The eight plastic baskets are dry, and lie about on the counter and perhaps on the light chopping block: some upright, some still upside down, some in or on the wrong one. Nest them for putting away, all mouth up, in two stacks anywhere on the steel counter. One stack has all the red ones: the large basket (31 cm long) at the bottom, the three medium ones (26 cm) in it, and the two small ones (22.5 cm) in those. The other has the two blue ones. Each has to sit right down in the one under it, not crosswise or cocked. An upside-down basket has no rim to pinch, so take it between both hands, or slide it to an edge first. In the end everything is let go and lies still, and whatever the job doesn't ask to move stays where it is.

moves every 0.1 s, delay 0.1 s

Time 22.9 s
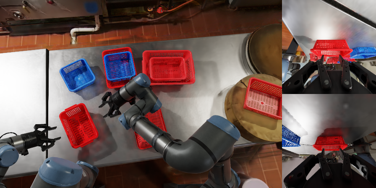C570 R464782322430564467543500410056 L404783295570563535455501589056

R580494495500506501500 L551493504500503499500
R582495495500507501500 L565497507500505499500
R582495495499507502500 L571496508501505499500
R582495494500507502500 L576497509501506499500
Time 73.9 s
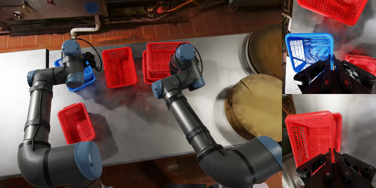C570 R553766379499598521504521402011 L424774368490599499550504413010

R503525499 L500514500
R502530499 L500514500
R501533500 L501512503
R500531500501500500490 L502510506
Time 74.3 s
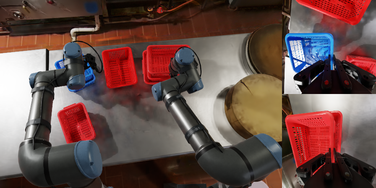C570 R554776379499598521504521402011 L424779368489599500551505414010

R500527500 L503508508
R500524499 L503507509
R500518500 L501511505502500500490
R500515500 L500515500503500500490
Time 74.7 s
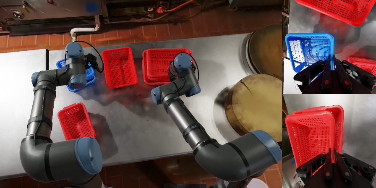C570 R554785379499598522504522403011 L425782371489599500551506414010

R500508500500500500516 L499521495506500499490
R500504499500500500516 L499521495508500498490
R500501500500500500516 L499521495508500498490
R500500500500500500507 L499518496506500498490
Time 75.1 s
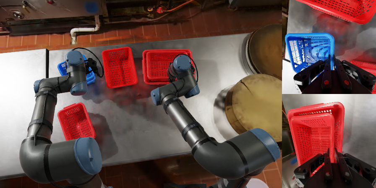C570 R554787379499598522504522403027 L425791369491599508551512415010

R498491500 L499513497504500499490
R497481499 L499510498504500499490
R487480504499493500500 L499505499502500500517
R479485508498486499500 L499502499501500500517
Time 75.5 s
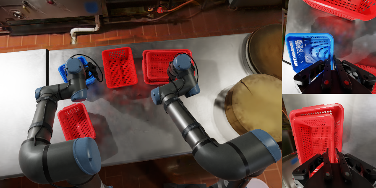C570 R553782379499598522505522403027 L425795368492599513551515415010

R468493514497475498515 L500498500500500500517
R465497515496469498515 L500499500500500500509
R461500518496461498514 L501488500
R460501518496458499500 L501478499
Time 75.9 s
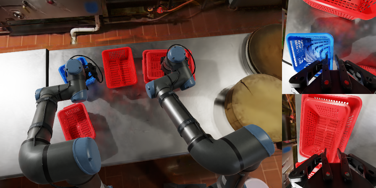C570 R541781384494599516540517410042 L425795368492599512551515415027

R460501518497456499500 L495467499
R461500518497457500500 L489466499
R461500518498456501500 L470465500501500500515
R461500518499457502500 L456467500501500500515
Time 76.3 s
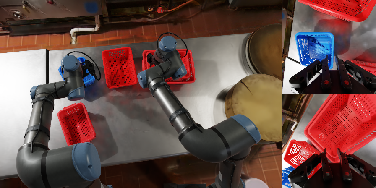C570 R526781391488599508582514444042 L421783368492599513551515415027

R460501518500457503500 L439467500500500500514
R460500518500458503500 L433467501
R461501517500461504500 L432468501
R463502516501466504500 L437471501
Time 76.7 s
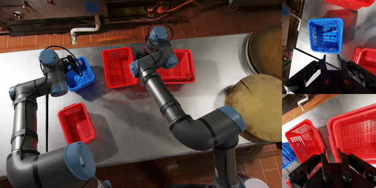C570 R512781397482598499598518494042 L397772367492599512551515415042

R467506514501475503500 L448475501
R470508512501482502500 L455478501
R480515506500491501500 L468485501
R488519502500496501500 L474489500
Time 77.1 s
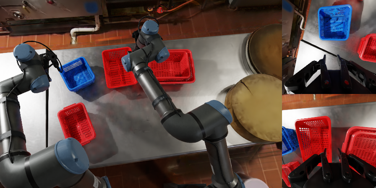C570 R501783402480598495596521519042 L380764367492599513551515415042

R496515499 L487495500
R498507499 L494498500
hold
hold
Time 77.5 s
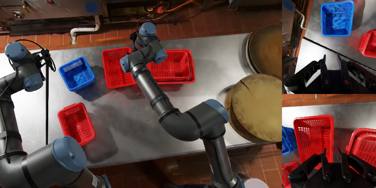C570 R501787401479598495596521519042 L377762367492599513551515415042

hold
R498506500
R496512500
R496517499
R496517499
R497514499500501500460
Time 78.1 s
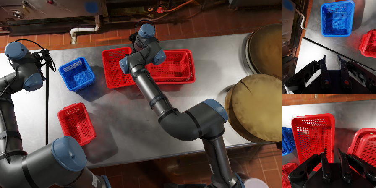C570 R499791401479598495596521520042 L377763367492599513551515415042

R497511500500501500460
R499507499499501500460
R500504500499500500476
R500502499500500500489
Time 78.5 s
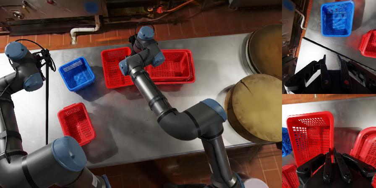C570 R499794401479598495596522519011 L377763367492599513551515415042

R501502500500500500489
R501491500500500500489
R501480499
R500461500
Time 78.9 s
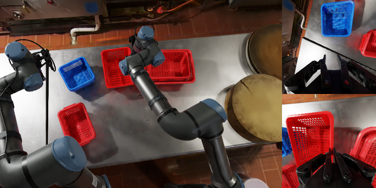C570 R499793401479598495596522519011 L377763367492599513551515415042

R500448501
R503436500501509500490
R506432498501518500490
R518441493500530500490
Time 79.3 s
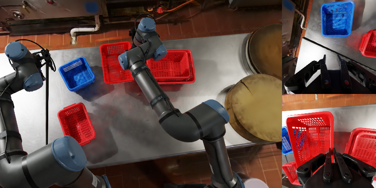C570 R500772401479598497597521509011 L377763367492599513551515415042

R527455489500534500490
R540476484500539500490
R544485482501541500490
R547494481501543500490
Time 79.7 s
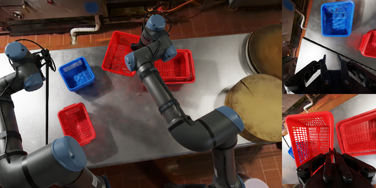C570 R512761396480598507591521465011 L377763367492599513551515415042

R546494481501543500490
R546496481500543500490
R546495481500543500490
R547496480500542500490
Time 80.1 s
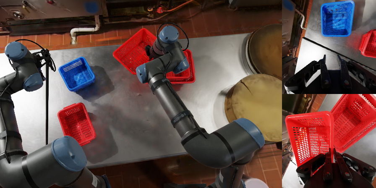C570 R528760389487598516560521422011 L377763367492599513551515415042

R548495480501541499490
R546496481501537500490
R544497482501533500490
R538502484500523500490
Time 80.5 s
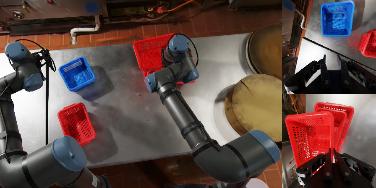C570 R543759383495598520522521405011 L377763367492599513551515415042

R533505486500517500490
R519512492500508500490
R509516497501504500490
R501512500
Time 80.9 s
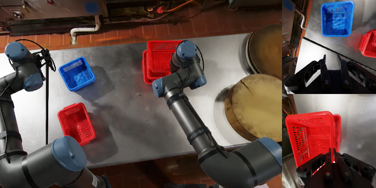C570 R553762379499598521503521402011 L377763367492599513551515415042

R501506500
hold
hold
R502506501
R504511501
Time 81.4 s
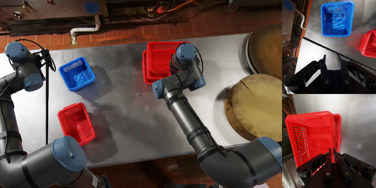C570 R553764379499598521503521402011 L377763367492599513551515415042

R504519501
R504523500500499500490
R502528500
R501529500
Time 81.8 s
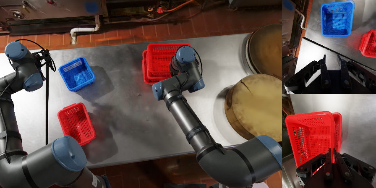C570 R554772379499598522504522402011 L377763367492599513551515415042

R500528500
R500525500
R500521500500499501490
R500518500
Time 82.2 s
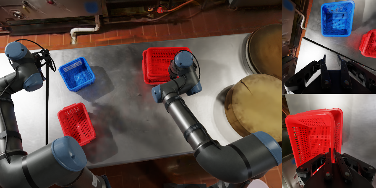C570 R554781379499598522504522402011 L377763367492599513551515415042

R500514500
R500511500
R500506500500500500516
R501503500500500500516
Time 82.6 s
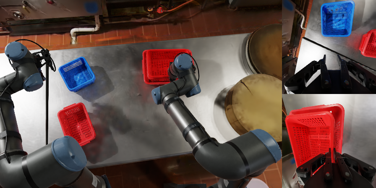C570 R554786379498598521505522402011 L377763367492599513551515415042

R500501500500500500516
R500501500500500500507
R499491498
R498480497500499500500
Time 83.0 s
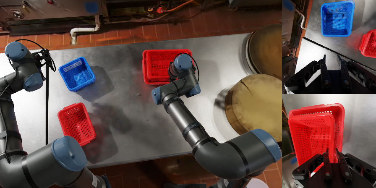C570 R554785379498598521505522402027 L377763367492599513551515415042

R486473490499493499500
R475473485499488499500
R455481475498480498515
R445487471497476498515
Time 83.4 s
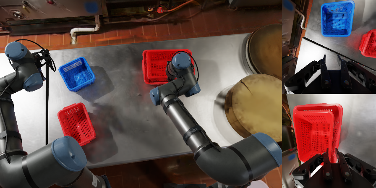C570 R547777374497598520517520404028 L377763367492599513551515415042

R433496465496470497514
R431500464496467497500
R427502462497464498500
R428503462497462499500
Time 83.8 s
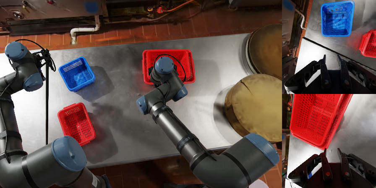C570 R522776361494599513555514417042 L377763367492599513551515415042

R428502462497461500500
R428502462497460500500
R427503463498460500500
R428503463498460501500
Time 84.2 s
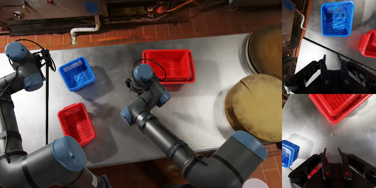C570 R496778346490599506588512453042 L377763367492599513551515415042

R428503463499461502500
R428503462499461503500
R428503462499463503500
R428503463499464503500
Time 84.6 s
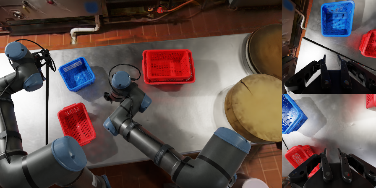C570 R470779332486599498599514500042 L377763367492599513551515415042

R433504466500469504500
R438506469500473504500
R449509474500480503500
R456511478500483502500
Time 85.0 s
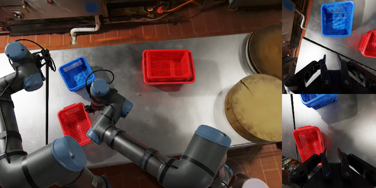C570 R447781320483598492592519535042 L377763367492599513551515415042

R473515485500491501500
R482516491500496501500
R493511497
R497506498
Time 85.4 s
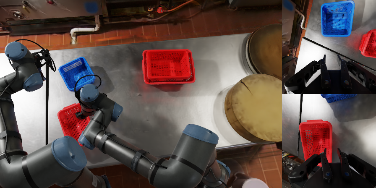C570 R440786316483598491589519542042 L377763367492599513551515415042

hold
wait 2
R498506499
R497512499
R497518498
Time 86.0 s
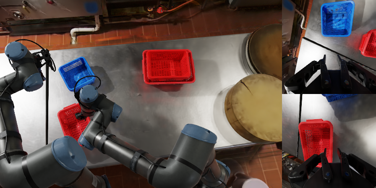C570 R439788316483598491589519542042 L377763367492599513551515415042

R497520498
R497519498
R497517498
R498513499500500500460
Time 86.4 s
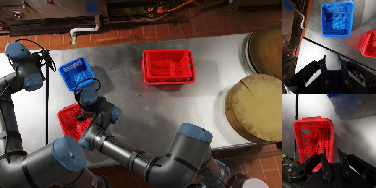C570 R438795315483598491589520542042 L377763367492599513551515415042

R498510499500500500460
R499505500500500500460
R499503499500500500476
R500501500500500500487
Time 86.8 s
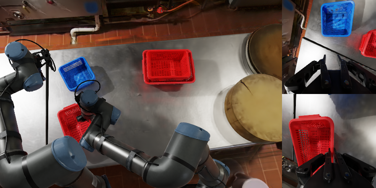C570 R438797315483598491589520542013 L377763367492599513551515415042

R500501500500500500488
R503492501500501500488
R506483503500502500490
R518474511501508499490
R527470518501512499490
R542468526501519499490
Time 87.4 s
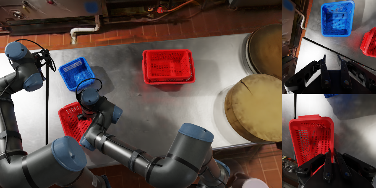C570 R443790318483598493592518535013 L377763367492599513551515415042

R551467530500523499490
R559467535501528498490
R561466536501530497490
R563468537500532497490
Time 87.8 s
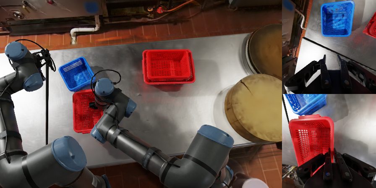C570 R462779330484599499599516504013 L377763367492599513551515415042

R563468537500533497490
R564471538499535497490
R563471538500535497490
R564473539499536498490
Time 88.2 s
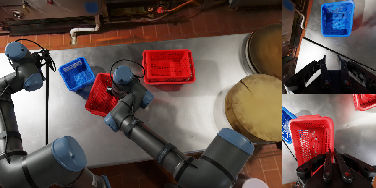C570 R485769344489599504592511462012 L377763367492599513551515415042

R564474538499536497490
R565477539498536498490
R565479538498535498490
R567482539498534498490
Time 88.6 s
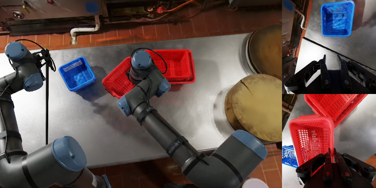C570 R508761358494600505566508425012 L377763367492599513551515415042

R567485539498533498490
R567487539498532498490
R566489539498530499490
R561491536498526499490
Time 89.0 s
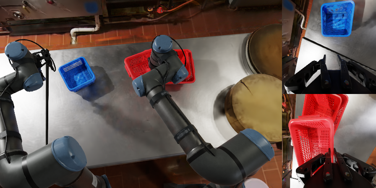C570 R529757370498600504535504407012 L377763367492599513551515415042

R556493533498523500490
R546498527499518500490
R540502523499515500490
R525510515500508500490
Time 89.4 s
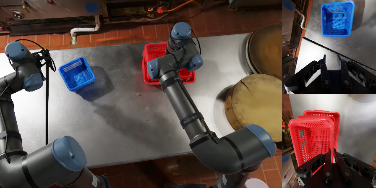C570 R550756383500600502507502400012 L377763367492599513551515415042

R516514509500503500490
R505511503
R503504501
hold
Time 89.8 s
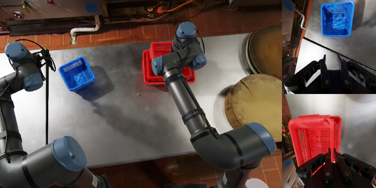C570 R554760385500600502504502400012 L377763367492599513551515415042

hold
R499505501
R497512502
R497521502
R497525501
R499530500
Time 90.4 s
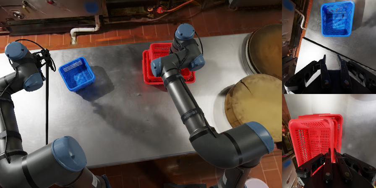C570 R553766386500600502504502400012 L377763367492599513551515415042

R499532500
R500530500
R500527500499500500490
R500522500
